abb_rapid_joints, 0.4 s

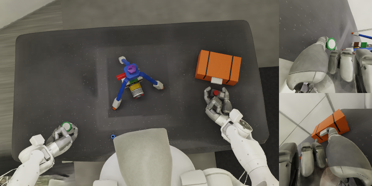R joints -23 -53 87 97 90 -11 -29, 422 -360 86, 97 -16 19, -19 -97 17, 50, tips -52 -68 198, -50 -127 197, -23 -77 97, -4 -81 91, 15 -88 82. L joints 103 -106 -50 115 132 -33 -19, 317 330 92, 89 -3 -45, -2 -100 2, 41, tips -47 73 199, -46 125 199, -21 75 100, -1 76 94, 18 83 84. Camera 75 26 1538, 24 -2 -97, -10 -100 0
T_ROB_R: MoveAbsJ [-22.6,-53.1,87.3,97.2,89.9,-11.4,-29.3], vmax, fine, tool0;
T_ROB_R: g_MoveTo 49.7;
T_ROB_R: Set_thumb [-52.3,-68.0,198.3];
T_ROB_R: Set_index [-49.6,-126.6,197.4];
T_ROB_R: Set_middle [-23.1,-77.5,96.9];
T_ROB_R: Set_ring [-3.6,-80.6,90.8];
T_ROB_R: Set_little [15.4,-87.6,81.9];
T_ROB_L: MoveAbsJ [102.9,-106.3,-49.9,114.8,132.3,-32.9,-19.2], vmax, fine, tool0;
T_ROB_L: g_MoveTo 41.4;
T_ROB_L: Set_thumb [-47.1,72.9,198.7];
T_ROB_L: Set_index [-45.8,125.2,198.6];
T_ROB_L: Set_middle [-20.5,75.3,100.5];
T_ROB_L: Set_ring [-1.0,76.0,94.4];
T_ROB_L: Set_little [18.2,82.8,84.4];

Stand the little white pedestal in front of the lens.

T_ROB_R: MoveAbsJ [-22.6,-54.8,87.2,96.8,87.4,-10.8,-30.1], vmax, fine, tool0;
T_ROB_R: g_MoveTo 41.5;
T_ROB_R: Set_thumb [-51.4,-70.2,197.9];
T_ROB_R: Set_index [-48.6,-124.0,197.0];
T_ROB_L: MoveAbsJ [103.3,-103.9,-51.0,116.6,133.5,-31.0,-18.2], vmax, fine, tool0;
T_ROB_L: g_MoveTo 27.2;
T_ROB_L: Set_thumb [-47.3,72.5,198.7];
T_ROB_L: Set_index [-45.7,125.0,198.6];
T_ROB_L: Set_middle [-20.6,75.3,100.4];
T_ROB_L: Set_ring [-1.0,76.1,94.3];
